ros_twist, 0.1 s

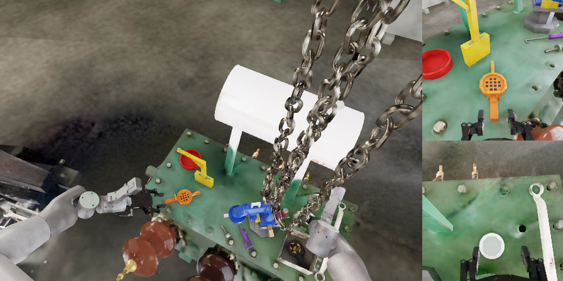R 585 -199 56, 53 -4 -84, -8 -100 0, 63. L 415 332 44, 58 -65 -49, -74 -67 1, 36. Camera 149 0 1107, 47 22 -86, 43 -90 0

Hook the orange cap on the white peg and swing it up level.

right_twist: {linear: {x: 0.004, y: 0.031, z: 0.000}, angular: {x: 0.00, y: 0.00, z: 0.00}}
right_gripper: {position: 0.064}
left_twist: {linear: {x: -0.001, y: 0.001, z: -0.007}, angular: {x: 0.01, y: 0.02, z: -0.01}}
left_gripper: {position: 0.036}
